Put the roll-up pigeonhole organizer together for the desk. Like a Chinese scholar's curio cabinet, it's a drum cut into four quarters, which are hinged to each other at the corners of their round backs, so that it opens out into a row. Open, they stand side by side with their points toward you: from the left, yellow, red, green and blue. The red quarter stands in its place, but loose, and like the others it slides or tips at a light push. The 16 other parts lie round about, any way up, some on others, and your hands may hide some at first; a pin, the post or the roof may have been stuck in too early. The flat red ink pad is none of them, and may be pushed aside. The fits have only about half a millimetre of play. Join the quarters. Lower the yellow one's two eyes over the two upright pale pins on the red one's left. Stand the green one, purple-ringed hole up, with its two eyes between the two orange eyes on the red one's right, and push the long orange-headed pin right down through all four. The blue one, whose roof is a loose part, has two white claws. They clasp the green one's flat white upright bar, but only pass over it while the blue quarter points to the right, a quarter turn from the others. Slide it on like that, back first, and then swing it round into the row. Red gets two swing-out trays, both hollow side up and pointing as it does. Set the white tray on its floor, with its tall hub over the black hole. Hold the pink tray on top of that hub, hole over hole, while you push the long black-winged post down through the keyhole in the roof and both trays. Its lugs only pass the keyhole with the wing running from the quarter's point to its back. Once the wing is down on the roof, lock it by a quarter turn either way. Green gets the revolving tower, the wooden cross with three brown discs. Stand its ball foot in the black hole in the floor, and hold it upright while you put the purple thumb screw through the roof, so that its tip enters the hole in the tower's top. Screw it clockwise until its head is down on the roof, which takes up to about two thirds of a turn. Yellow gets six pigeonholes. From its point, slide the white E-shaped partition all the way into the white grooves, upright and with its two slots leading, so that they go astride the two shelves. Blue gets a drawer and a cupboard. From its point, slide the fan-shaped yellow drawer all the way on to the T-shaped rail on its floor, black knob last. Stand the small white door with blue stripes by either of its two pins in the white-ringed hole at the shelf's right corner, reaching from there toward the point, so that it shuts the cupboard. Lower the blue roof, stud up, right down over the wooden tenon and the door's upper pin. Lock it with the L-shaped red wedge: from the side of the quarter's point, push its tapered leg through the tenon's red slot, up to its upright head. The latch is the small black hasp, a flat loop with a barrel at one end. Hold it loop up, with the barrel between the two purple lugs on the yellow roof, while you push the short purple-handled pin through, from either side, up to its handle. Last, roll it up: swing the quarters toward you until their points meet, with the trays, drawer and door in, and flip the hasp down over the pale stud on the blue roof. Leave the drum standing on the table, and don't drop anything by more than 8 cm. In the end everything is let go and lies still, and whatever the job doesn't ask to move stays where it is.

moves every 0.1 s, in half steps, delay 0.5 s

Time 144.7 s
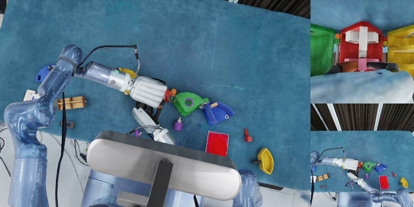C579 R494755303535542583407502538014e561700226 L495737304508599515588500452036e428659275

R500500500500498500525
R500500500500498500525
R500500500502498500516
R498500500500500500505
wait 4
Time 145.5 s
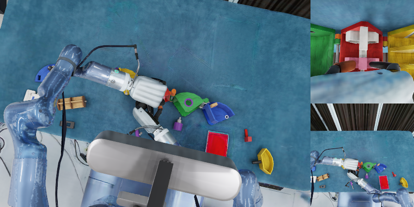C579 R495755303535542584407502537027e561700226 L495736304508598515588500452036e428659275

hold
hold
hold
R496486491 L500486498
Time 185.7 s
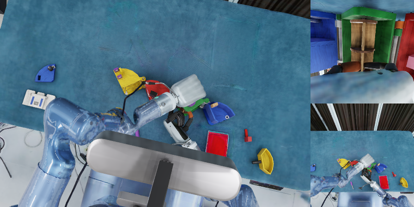C579 R525753296549501587413504549003e562708214 L526738298510598484588499547030e458640267

L498502502488500492490
L500502502493516495490
L502502500498530498490
L500502500500534502490
L500502500502534502490
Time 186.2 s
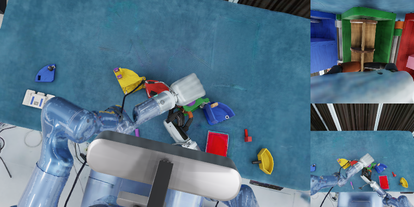C579 R525753296549501587413504549003e562708214 L526738299512597480588499547030e456641269

L500504502502536502490
L500506502502536502490
L500506502504538501490
L500504500504538501490
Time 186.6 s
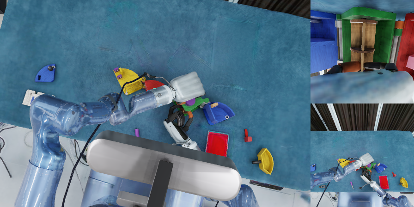C579 R525753296549501587413504549003e562708214 L527738299511596473594499533030e449644272

L500506500504538501490
L500506500504536499490
L500506500504522499490
L500506500502508502490
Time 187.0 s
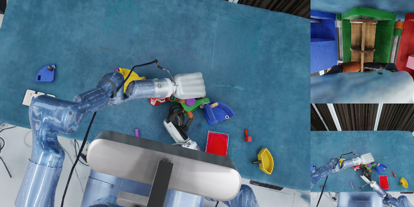C579 R525753296549501587413504549003e562708214 L527738299505595471599499513030e448649272

L500506500
L498506500
L498506500
L498506500
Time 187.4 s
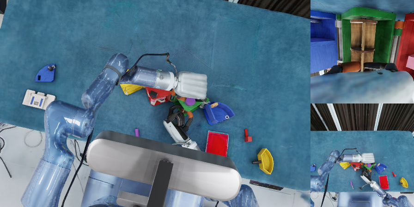C579 R525753296549501587413504549003e562708214 L527738299499596472599498489030e452659271

L498506500
L498506500
L498506500500500500523
L498506500500500500523
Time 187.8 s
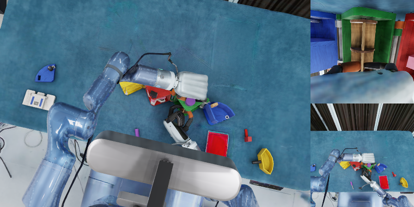C579 R525753296549501587413504549003e562708214 L527738299498596472599499487030e452662270

L498506498500498500519
L498504500500498502506
hold
hold
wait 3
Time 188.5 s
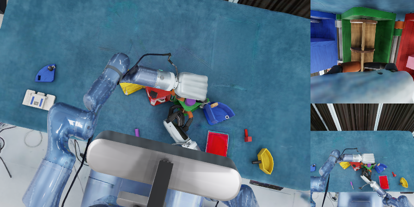C579 R525753296549501587413504549003e562708214 L527739299498596472599499487040e452662270

hold
hold
L500500500500496500500
L500500498500490500500
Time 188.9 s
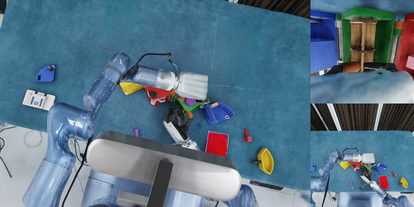C579 R525753296549501587413504549003e562708214 L527738299498596472599499488040e452662270

L500496498502472500500
L500496498504456501500
L499494494502446502500
L495498485497462503500
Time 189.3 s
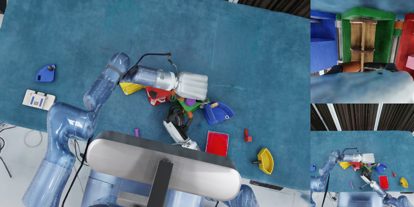C579 R525753296549501587413504549003e562708214 L527739299497596473599499488040e452659271

L498498480492464500500
L496502491500470502500
L496502482497462503500
L497502486501456504500
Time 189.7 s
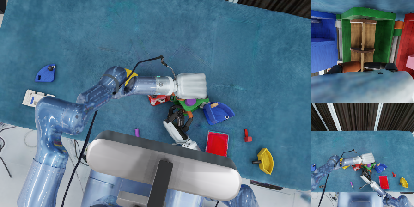C579 R525753296549501587413504549003e562708214 L528738301504598481599498513040e448649272

L499500486500462500500
L496506484500474502500
L497506488500488502500
L500506490
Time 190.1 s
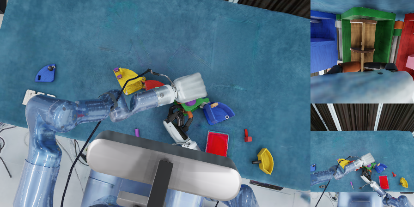C579 R525753296549501587413504549003e562708214 L527738300507598482594499533040e447645272

L496506493
L496506493
L496506493
L496506493
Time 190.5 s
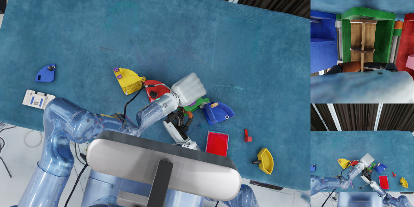C579 R525753296549501587413504549003e562708214 L527737300511598486584498554040e457641268

L497504495
hold
hold
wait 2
L502500500
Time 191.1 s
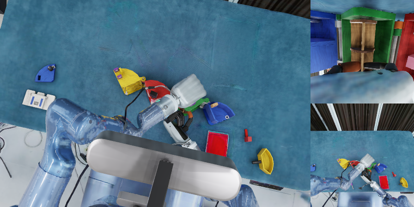C579 R525753296549501587413504549003e562708214 L527738299511598486584499554040e458641268

R502500500 L504500499
R502500500 L505500497
R502498502 L507498496
L505498497
L504498499
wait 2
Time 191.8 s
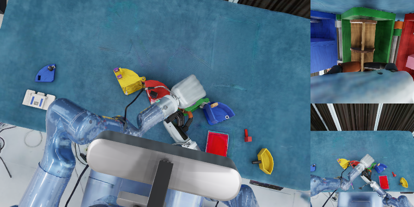C579 R525753296549501587413504549003e562708215 L527738298510598486584500554040e458641267

L503500497
L505500497
L503500497
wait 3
L502500500500500500460
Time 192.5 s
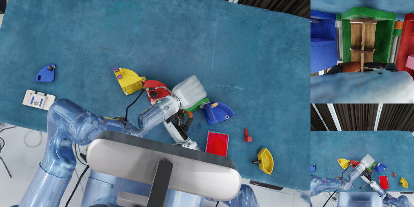C579 R525753296549501587413504549003e563708215 L527738298510598486584499554040e459641267

L502500500500500500460
L500500500500500500475
L500500500500500500475
L500500500500500500475
hold
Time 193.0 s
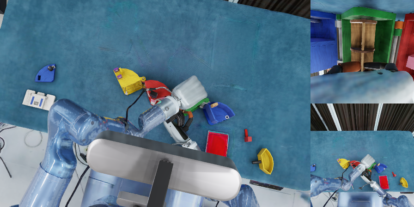C579 R525753296549501587413504549003e563708215 L528738297510598486584499554036e459641267

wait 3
L500500500497500495490
L498500500495500489490
L498500500495500485490
L498500500495500485490
L498500500496514491490
L500500498500528498490
L500502498500534502490
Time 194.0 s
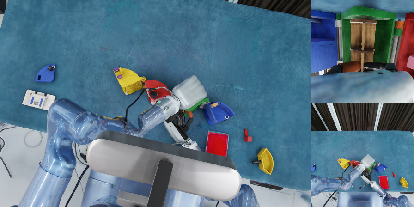C579 R525752296549501587413504549003e563708215 L528738298514598484584497554031e457642268

L498502498500534502490
L498502498500534502490
L498502498502534500490
L500502498502520502490
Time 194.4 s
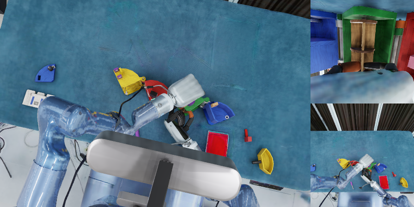C579 R525752296549501587413504549003e563708215 L527738298519596480587493549031e451646271

L500502498504508501490
hold
hold
hold
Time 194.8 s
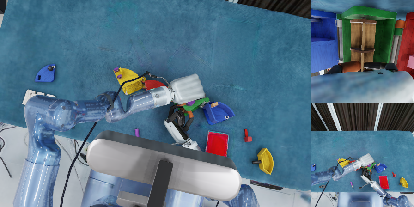C579 R525752296549501587413504549003e563708215 L527738298514596475596493528031e444648274

hold
L500502500
hold
L500504500498510500490
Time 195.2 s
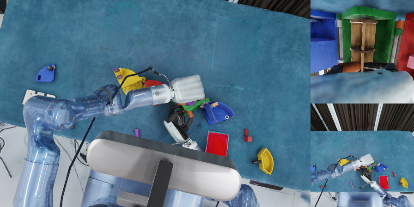C579 R525752296549501587413504549003e563708215 L527738298512596476597493522031e443649274

L500502500498520500490
L500502500504526501490
L500504500504526501490
L500504500502526500490
L500504500504528499490
L500504500504528501490
L500504500502526502490
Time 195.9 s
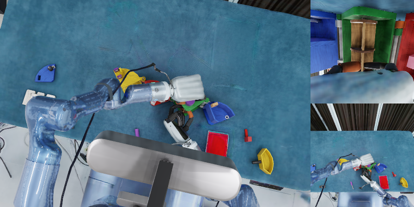C579 R525752296549501587413504549003e563708215 L527738298511596473599493515031e444651274

L500504500502516500490
L500504500504506499490
hold
hold
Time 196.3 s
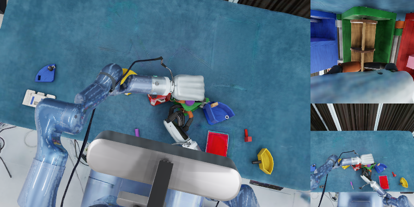C579 R525752296549501587413504549003e563708215 L527739298506596472600493497031e448656273

hold
hold
L500502500500500502522
L500502500500500502522
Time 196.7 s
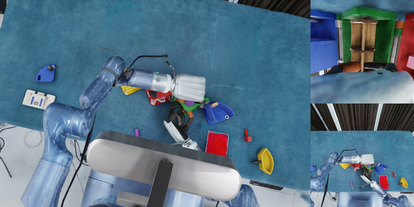C579 R525752296549501587413504549003e563708215 L527739298504596473599492488031e450663271

L500502502500500502518
L499500504500500500506
L499500504502500500505
hold
hold
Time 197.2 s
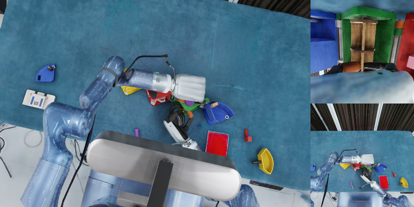C579 R525752296549501587413504549003e563708215 L527739298504596473599493488035e450662271

L501496504
L502496502
L502498502
hold
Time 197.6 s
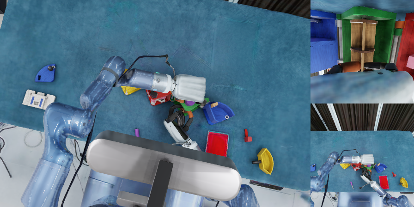C579 R525752296549501587413504549003e563708215 L527739298503596473599493487040e450663271

L500500500500494500500
L499502496500490502500
L500498498501472504500
L500494502503458505500
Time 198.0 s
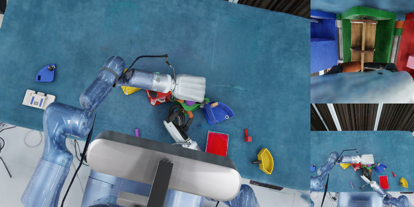C579 R525752296549501587413504549003e563708215 L527739298504596473599493488040e450662271

L497492497499446506500
L497494495495462505500
L499496488490464502500
L496500499501470504500
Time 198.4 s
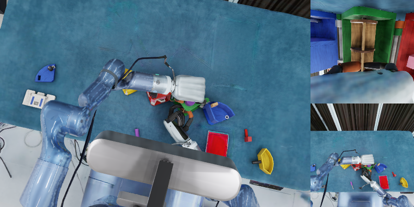C579 R525752296549501587413504549003e563708215 L527739298505597476600493493041e449658272

L497502486495462503500
L498500492499456506500
L501500494499462504500
L500502492500474502500
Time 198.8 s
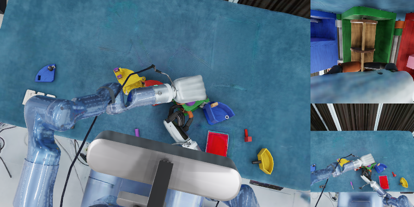C579 R525752296549501587413504549003e563708215 L527738299508598481598496522041e445647273

L499504494500488502500
L501504494
L498504498
L498504498
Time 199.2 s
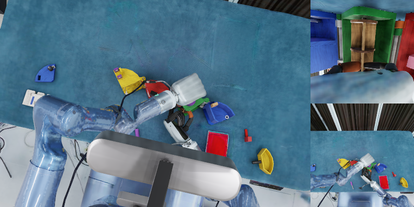C579 R525752296549501587413504549003e563708215 L527738299509598484588499547041e451643271

hold
hold
hold
hold
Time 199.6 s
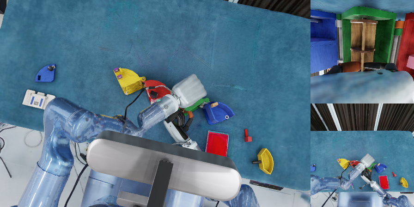C579 R525752296549501587413504549003e563708215 L527738299510598485584500554041e457641268

hold
hold
L500500500500500500460
L500500500500500500460
L500500500500500500474
L500500500500500500474
L500500500500500500474
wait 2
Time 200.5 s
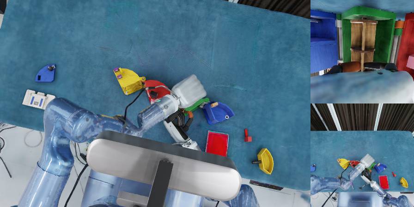C579 R525752296549501587413504549003e563708215 L527738298510598485584500554032e456642269

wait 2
L500500500496500493490
L498500502491500486490
L500500502492512490490
L500500502497526497490
L500500500500530500490
L500500500500530500490
L500500500500530502490
L500500500502530502490
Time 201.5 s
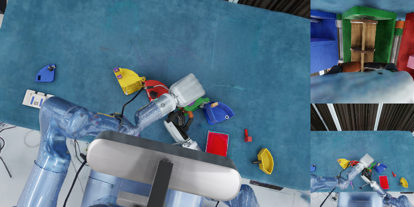C579 R525752296549501587413504549003e563708215 L527739299515597481586497551031e451644271

L502500502502530500490
L502500502504532499490
L502500502506534501490
L502500502504534501490
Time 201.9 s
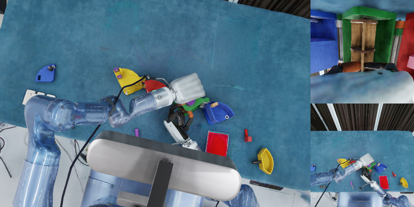C579 R525752296549501587413504549003e563708215 L527739299511597477595497532031e443647274

L502500502504532501490
L504502499504532499490
L502502500504532499490
L502502500504532499490
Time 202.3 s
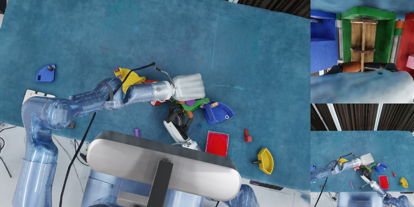C579 R525752296549501587413504549003e563708215 L527739299506596474599497513031e443651274

L502502500504520499490
L502502500504508499490
hold
hold
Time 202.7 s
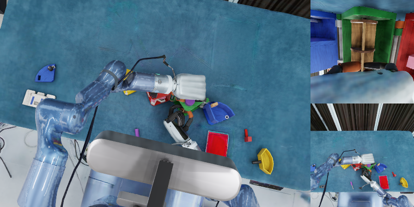C579 R525752296549501587413504549003e563708215 L527739299500597474600497491031e448658272

hold
L500500500500500500522
L500500500500500500522
L500500500500500500518
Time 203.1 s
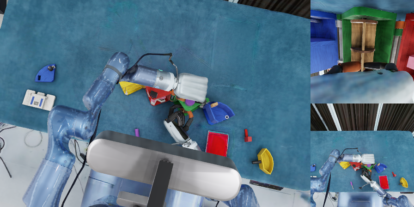C579 R525752296549501587413504549003e563708215 L527739299499597475598497482031e451666270

L500500500500500500506
hold
hold
hold
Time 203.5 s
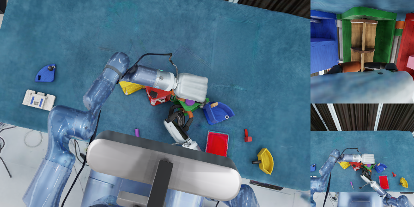C579 R525752296549501587413504549003e563708215 L527739299499597475598497482035e451666270

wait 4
L500500500502496500500
L500500500504490501500
L500494498507470503500
L500494500513456505500
L500492502513448503500
L491498479506458509500
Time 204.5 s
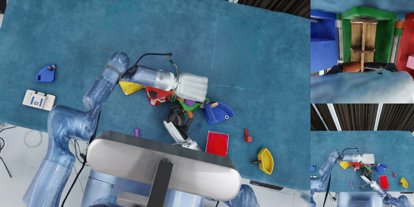C579 R525752296549501587413504549003e563708215 L527740299499597477598497483040e450663271

L496496464497464505500e476472503
L493504469499468506500
L493502485508460506500
L490504484510452508500
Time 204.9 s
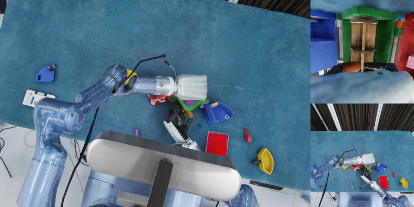C579 R525752296549501587413504549003e563708215 L529738303504599489600496505040e446652273

L492506483510458508500
L492508481508468508500
L494508481503486505500
L496506484
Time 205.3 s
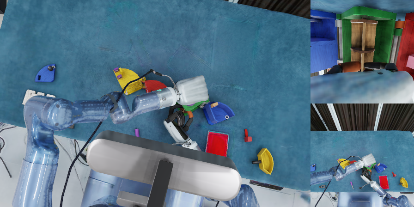C579 R525752296549501587413504549003e563708215 L528738300503600494596499529040e447646272

L495508487
L495506487
L495506489
L495506489
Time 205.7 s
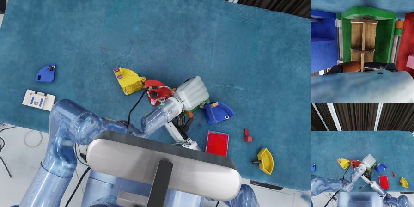C579 R525752296549501587413504549003e563708215 L528738300502600500586498550040e459642267

L496502493
L499500496
hold
hold
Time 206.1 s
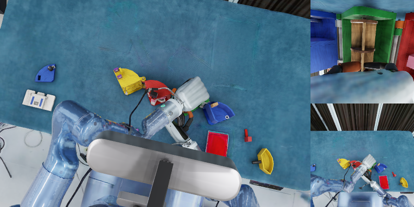C579 R525752296549501587413504549003e563708215 L527738299502600500586499551040e460643267

hold
L500500500500500500460
L500500500500500500460
L500500500500500500475
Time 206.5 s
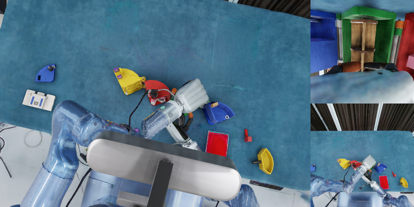C579 R525752296549501587413504549003e563708215 L527739298500600500587500550040e460642267

L500500500500500500475
L500500500500500500475
hold
hold
hold
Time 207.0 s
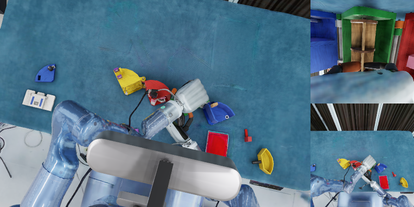C579 R525752296549501587413504549003e563708215 L527739298500600500587500550031e460643267

hold
L500500502495500495490
L498500502487500489490
L500500502490512492490
L500500500498526498490
L502500500500530500490
L502500500500530500490
L500500500500530500490
L500500498502530500490
L502500498502530500490
